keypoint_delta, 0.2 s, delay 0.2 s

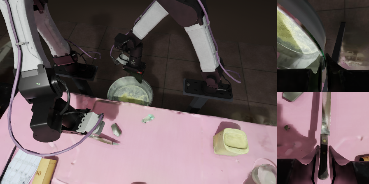R -200 574 162, 39 90 -19, -26 -8 -96, 17. L 6 697 461, -10 95 -28, 37 30 88, 6. Camera 637, 0 87 49, 100 0 0

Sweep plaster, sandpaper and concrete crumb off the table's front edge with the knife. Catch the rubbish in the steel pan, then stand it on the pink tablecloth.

R496510499493501489503504522 L500500500498498495502502505
